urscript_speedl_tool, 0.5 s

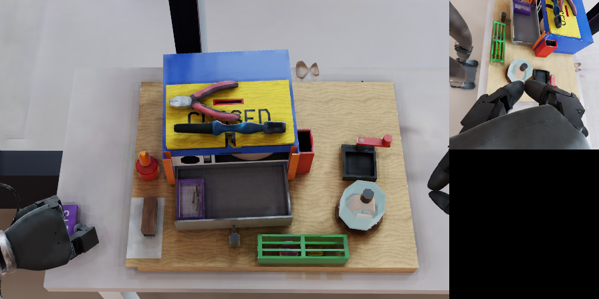R 260 703 290, -62 74 26, 2 -31 95, 0, tips -10 74 122, -9 82 120, -47 34 57. L -262 879 298, -3 92 38, 100 2 4, 38, tips 27 53 121, 30 100 126, 51 33 44. Camera 892, -1 89 45, 100 1 0

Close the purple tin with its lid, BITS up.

speedl(in_tool([0.000, 0.000, 0.000, 0.00, 0.00, 0.00]), a=5) # right
rq_move(255) # right
set_thumb([0.000, 0.000, 0.000]) # right
set_index([0.000, 0.000, 0.000]) # right
set_middle([0.000, 0.000, 0.000]) # right
speedl(in_tool([0.006, 0.098, -0.126, 0.02, -0.01, 0.01]), a=5) # left
rq_move(255) # left
set_thumb([0.000, 0.000, 0.000]) # left
set_index([0.000, 0.000, 0.000]) # left
set_middle([0.000, 0.000, 0.000]) # left
